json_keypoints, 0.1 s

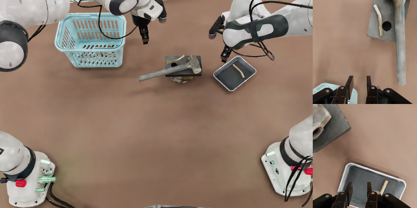R 453 -336 134, -1 -2 -100, 83 -56 0, 29. L 504 38 221, 2 -6 -100, -99 -16 -1, 28. Camera -245 9 1071, 45 -1 -89, -4 -100 -1
{"right": {"points": [454.2, -333.6, 254.3, 432.5, -322.9, 134.2, 472.8, -349.9, 134.4]}, "left": {"points": [502.5, 44.7, 340.6, 480.6, 34.0, 220.6, 528.3, 41.7, 220.9]}}

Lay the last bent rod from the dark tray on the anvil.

{"right": {"points": [456.2, -356.0, 253.5, 438.3, -340.8, 133.4, 475.1, -372.0, 133.6]}, "left": {"points": [504.9, 2.5, 327.7, 483.2, -8.0, 207.7, 530.0, 1.3, 207.9]}}
